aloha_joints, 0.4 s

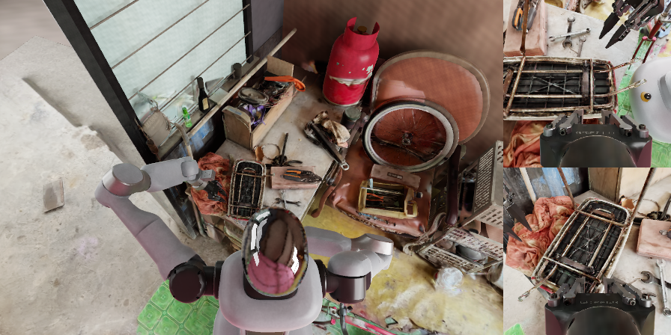R joints -36 55 -48 122 79 -21 66, 407 14 123, 66 28 -69, 32 -95 -8, 29. L joints 132 47 -56 -93 -58 -4 38, 456 174 149, -1 -47 -88, -99 12 -6, 29. Camera -190 37 1441, 53 1 -84, -1 -100 -1
[2.311, 0.816, -0.972, -1.615, -1.015, -0.064, 0.669, 0.29, -0.626, 0.953, -0.831, 2.121, 1.378, -0.363, 1.156, 0.29]

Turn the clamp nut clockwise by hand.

done
